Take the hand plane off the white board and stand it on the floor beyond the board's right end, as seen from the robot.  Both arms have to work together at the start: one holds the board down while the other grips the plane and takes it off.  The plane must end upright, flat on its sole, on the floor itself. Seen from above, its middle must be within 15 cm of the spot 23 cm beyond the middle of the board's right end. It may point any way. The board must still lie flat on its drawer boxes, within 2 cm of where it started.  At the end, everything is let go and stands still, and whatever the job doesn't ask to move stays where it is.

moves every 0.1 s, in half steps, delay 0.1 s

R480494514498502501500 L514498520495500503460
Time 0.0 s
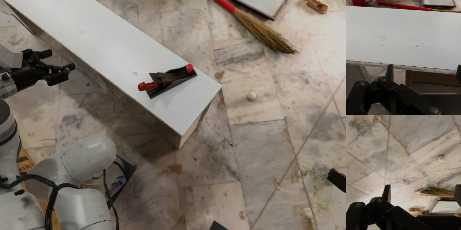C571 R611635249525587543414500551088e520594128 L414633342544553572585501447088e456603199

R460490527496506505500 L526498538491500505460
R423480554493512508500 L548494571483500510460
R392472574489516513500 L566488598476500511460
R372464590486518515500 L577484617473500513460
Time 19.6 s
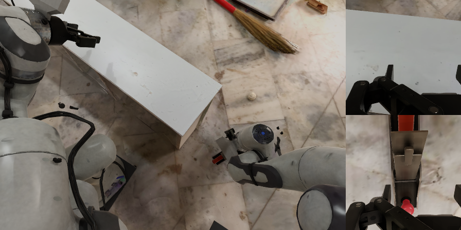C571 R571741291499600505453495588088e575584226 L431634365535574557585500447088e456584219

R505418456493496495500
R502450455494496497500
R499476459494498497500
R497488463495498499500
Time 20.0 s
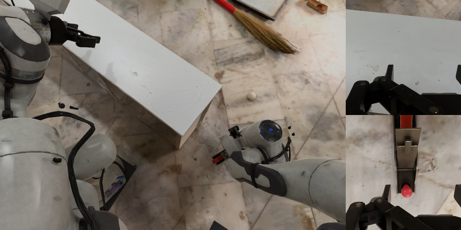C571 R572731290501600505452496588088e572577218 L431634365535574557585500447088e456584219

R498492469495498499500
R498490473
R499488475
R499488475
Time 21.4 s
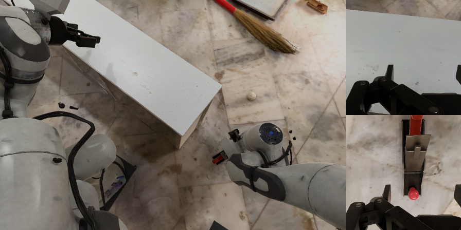C571 R572731286501600503452498587088e570575215 L431634365535574557585500447088e456584219

hold
hold
hold
hold
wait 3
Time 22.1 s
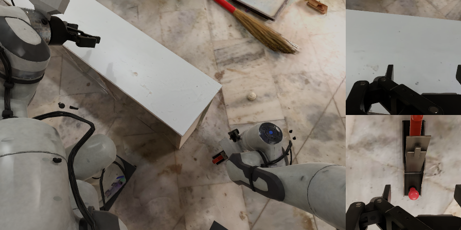C571 R572730286502600503451498587088e570575215 L431634365536574557585500447088e456584219

hold
hold
hold
hold
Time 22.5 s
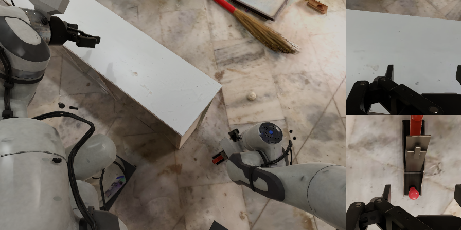C571 R572730286502600503451498587088e570575215 L431634365536574557585500447088e456584219

hold
hold
hold
hold
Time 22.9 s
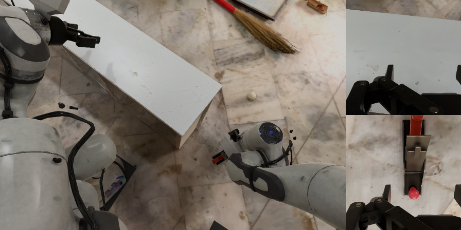C571 R572730286502600503451498587088e570575215 L431634365536574557585500447088e456584219

hold
hold
hold
hold
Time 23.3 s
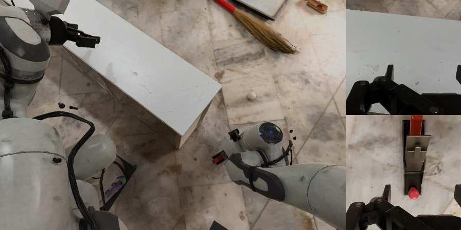C571 R572730286502600503451498587088e570575215 L431634365536574557585500447088e456584219

done
